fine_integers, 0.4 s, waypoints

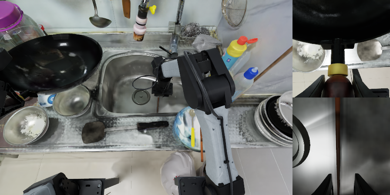R 428 -103 77, 8 0 -100, -10 -99 -1, 26. L 203 292 463, 33 3 -94, -7 -100 -5, 32. Camera 54 -16 754, 47 -1 -88, -2 -100 0
42843,-10262,7681,-31329,1619,-1231,2574,20267,29171,46260,-30569,1146,-5195,3150

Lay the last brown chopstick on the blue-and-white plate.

43998,-9604,4518,-31388,1801,-1556,2594,20254,29184,46264,-30558,1122,-5190,0
